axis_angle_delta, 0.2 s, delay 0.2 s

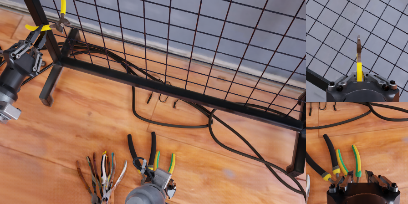R 390 5 58, 45 -15 -88, -33 -94 0, 28. L 618 340 488, 95 -31 8, -9 -50 -86, 12. Camera 122 15 1254, 40 5 -92, 12 -99 0

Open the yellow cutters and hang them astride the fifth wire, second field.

right position: 0.0 0.0 0.0; gripper: 2.8
left position: 4.6 2.2 -2.2; rotation: -0.45 -0.06 0.89 1.9; gripper: 0.0
